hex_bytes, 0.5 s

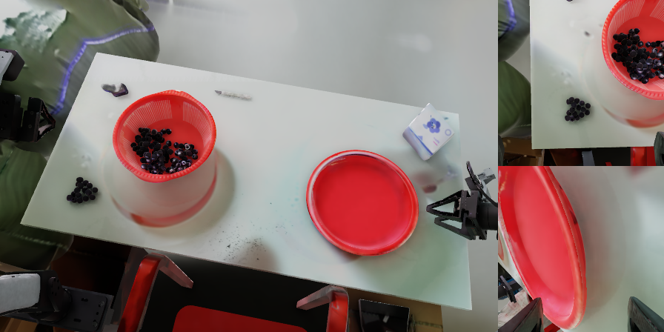R 441 802 265, -72 65 24, 60 76 -25, 56. L -374 553 347, 10 89 44, 98 -2 -17, 98. Camera 857, 2 90 43, 100 -2 0

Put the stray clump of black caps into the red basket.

84A79F79C7ED8938926A4800800800800800800000
